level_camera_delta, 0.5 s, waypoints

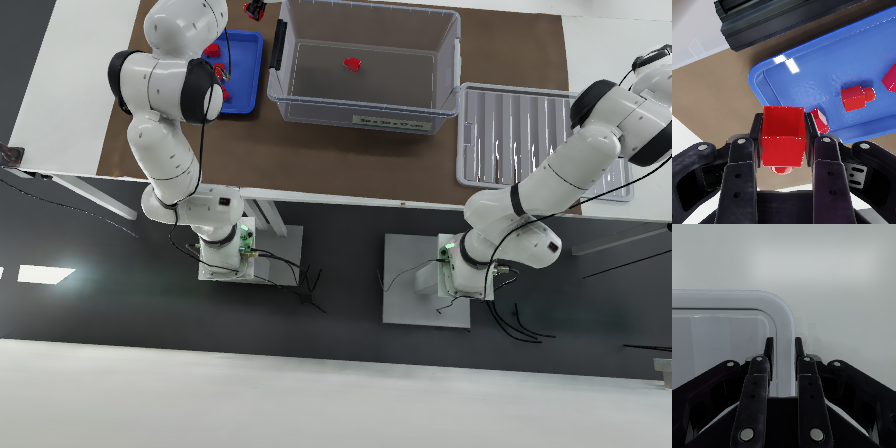R 1017 1160 721, 3 97 26, 99 0 -10, 21. L -229 967 935, -30 94 15, -45 0 -89, 32. Camera 1180, 1 97 26, 100 -1 0

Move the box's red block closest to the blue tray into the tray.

R500500500500500500480 L401634498501558502468
